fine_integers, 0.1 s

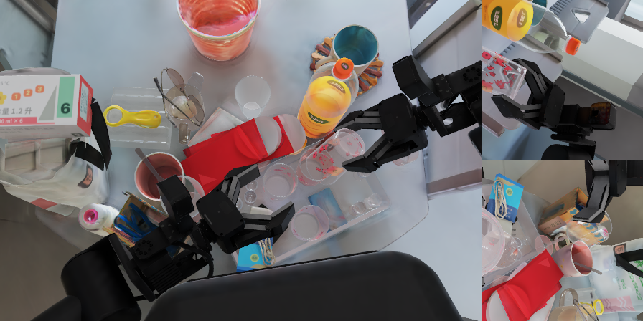R 317 -180 216, -12 81 -57, 96 -5 -28, 61. L 262 -48 253, 43 -90 -11, -78 -43 46, 87. Camera 159 20 898, 23 -3 -97, -14 -99 0
31740,-18001,21619,-17362,-14144,-6011,6125,26184,-4840,25325,17267,-5812,11321,8670

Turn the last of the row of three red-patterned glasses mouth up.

31389,-17135,22502,-17034,-12951,-6260,4840,25689,-4139,25400,16820,-4945,11513,8794
